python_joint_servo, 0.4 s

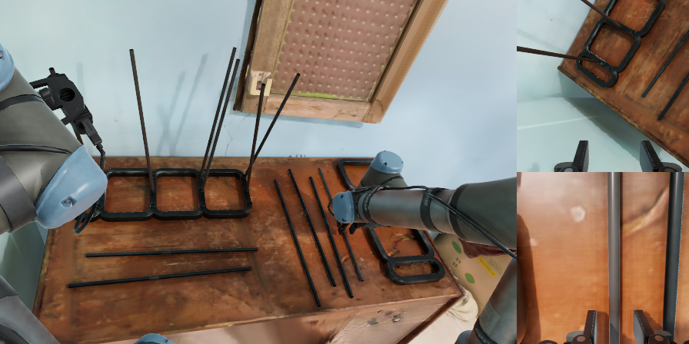R joints -86 -108 -122 -40 89 187, 498 -408 25, 0 0 -100, 4 100 0, 35. L joints -46 -53 -110 -83 72 97, 375 368 441, 49 2 -87, -74 -52 -42, 46. Camera -110 198 920, 67 -28 -69, -20 -96 20
right.servo_j([-1.493, -1.877, -2.122, -0.695, 1.551, 3.258])
right.gripper.move(0.035)
left.servo_j([-0.808, -0.925, -1.921, -1.452, 1.263, 1.700])
left.gripper.move(0.046)

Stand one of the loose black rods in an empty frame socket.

right.servo_j([-1.493, -1.899, -2.130, -0.666, 1.551, 3.258])
right.gripper.move(0.034)
left.servo_j([-0.800, -0.921, -1.925, -1.448, 1.252, 2.067])
